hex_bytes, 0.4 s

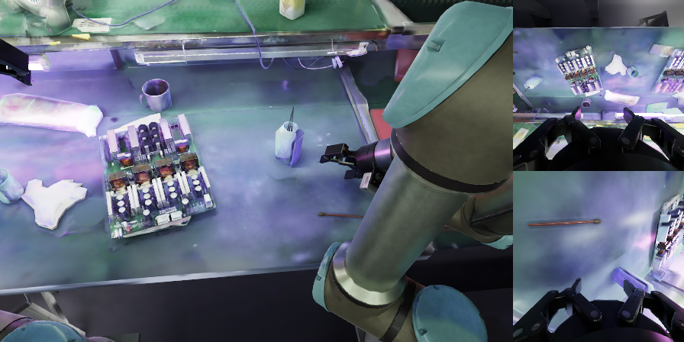R 212 747 567, -49 77 40, -81 -58 11, 88. L -398 363 443, -2 87 50, -100 1 -7, 88. Camera 801, 1 80 60, 100 -1 0

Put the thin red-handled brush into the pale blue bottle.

9445F86ED963930F2B000800800800800800800000
